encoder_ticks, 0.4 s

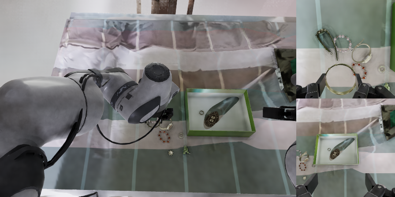R joints -5 -64 -8 -161 -3 125 -9, 346 -365 396, 47 1 -89, 0 -100 -1, 88. L joints -14 13 -23 -130 11 143 -45, 432 -19 121, 3 1 -100, -1 -100 -1, 58. Camera 69 -7 964, 48 1 -88, 3 -100 0
1996,1324,1958,211,2019,3471,1945,88,1887,2199,1784,568,2173,3674,1531,58

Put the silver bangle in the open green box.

1996,1324,1958,211,2019,3471,1945,88,1824,2275,1774,753,2169,3540,1475,17
